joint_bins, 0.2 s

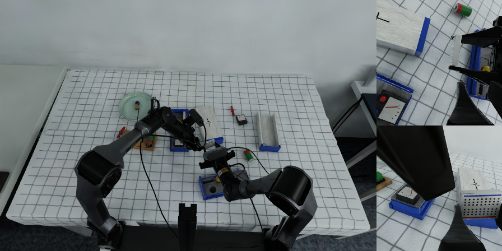R joints 54 102 -27 40 -59 -20, 318 -57 99, 90 33 -28, 37 -92 12, 44. L joints -30 100 -79 -36 59 41, 295 -2 152, -2 -57 -82, -83 -45 33, 32. Camera -133 21 928, 55 2 -83, 5 -100 1

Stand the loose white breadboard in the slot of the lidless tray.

132 122 130 128 135 117 93 128 128 128 128 128 128 78
